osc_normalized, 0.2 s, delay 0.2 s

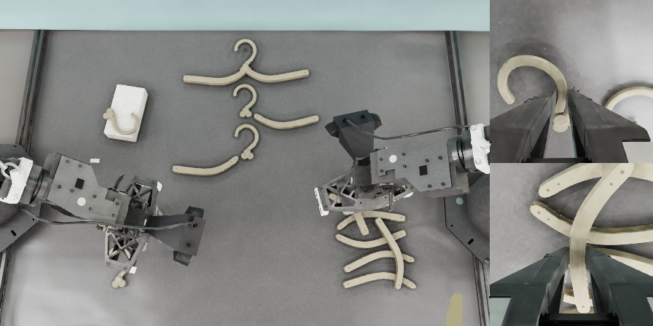R 6 -204 40, -1 -3 -100, 23 -97 3, 10. L -53 176 32, 1 3 -100, -98 22 0, 7. Camera -154 -12 818, 28 1 -96, 2 -100 0

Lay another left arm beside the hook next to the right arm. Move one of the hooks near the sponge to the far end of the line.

[0.096, 0.147, 0.006, -0.001, 0.000, 0.524, 1.00, -0.118, -0.280, 0.005, -0.002, 0.000, 0.403, 1.00]
